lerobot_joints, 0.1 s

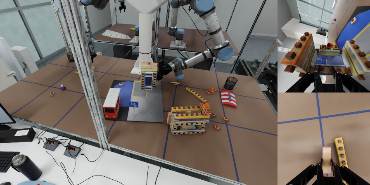R joints 25 -124 116 -42 107 -11, 209 -588 56, -3 -4 -100, 99 -16 -2, 31. L joints -14 -101 -93 -188 -46 54, 444 203 195, 82 -54 -18, -25 -6 -97, 45. Camera 1442 365 842, -75 -23 -62, -29 96 0
{"right_j1.pos": 24.6, "right_j2.pos": -124.2, "right_j3.pos": 115.8, "right_j4.pos": -42.0, "right_j5.pos": 107.1, "right_j6.pos": -10.5, "right_grip.pos": 36, "left_j1.pos": -13.6, "left_j2.pos": -100.6, "left_j3.pos": -92.8, "left_j4.pos": -188.3, "left_j5.pos": -46.2, "left_j6.pos": 54.0, "left_grip.pos": 51}

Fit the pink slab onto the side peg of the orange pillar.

{"right_j1.pos": 39.4, "right_j2.pos": -110.7, "right_j3.pos": 120.4, "right_j4.pos": -69.5, "right_j5.pos": 116.3, "right_j6.pos": -29.1, "right_grip.pos": 0, "left_j1.pos": -13.6, "left_j2.pos": -100.6, "left_j3.pos": -92.8, "left_j4.pos": -188.3, "left_j5.pos": -46.2, "left_j6.pos": 54.0, "left_grip.pos": 5}
